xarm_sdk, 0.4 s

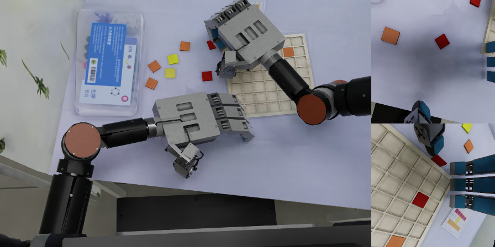R 522 -76 27, 4 0 -100, -100 2 -4, 27, tips -101 -66 136, -95 -105 132, -70 -121 128, -43 -137 124. L 270 -2 34, -13 15 -98, 70 -69 -20, 141, tips -105 37 147, -155 201 129, -125 219 128, -94 233 127. Camera 85 36 907, 28 -1 -96, -4 -100 0
right.set_servo_cartesian([521.7, -76.1, 26.9, -177.9, 0.2, -90.9])
right.set_gripper_position(163)
right.move_thumb(-101.0, -65.7, 135.8)
right.move_index(-95.0, -105.0, 131.7)
right.move_middle(-69.6, -121.4, 128.4)
right.move_ring(-43.4, -136.7, 124.5)
left.set_servo_cartesian([269.9, -2.4, 34.2, -168.7, -1.2, 45.4])
left.set_gripper_position(829)
left.move_thumb(-104.8, 36.8, 146.9)
left.move_index(-154.7, 201.5, 129.4)
left.move_middle(-125.0, 218.5, 128.1)
left.move_ring(-93.8, 233.2, 127.5)

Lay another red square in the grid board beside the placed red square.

right.set_servo_cartesian([521.3, -75.5, 18.2, -177.9, 0.1, -90.8])
right.set_gripper_position(151)
right.move_thumb(-101.1, -65.8, 135.8)
right.move_index(-94.9, -104.8, 131.6)
right.move_middle(-69.4, -121.2, 128.2)
right.move_ring(-43.2, -136.4, 124.3)
left.set_servo_cartesian([270.1, -2.5, 34.5, -168.7, -1.1, 45.4])
left.set_gripper_position(832)
left.move_thumb(-104.9, 37.7, 146.7)
left.move_index(-154.2, 200.7, 129.9)
left.move_middle(-124.6, 217.9, 128.4)
left.move_ring(-93.6, 233.0, 127.6)
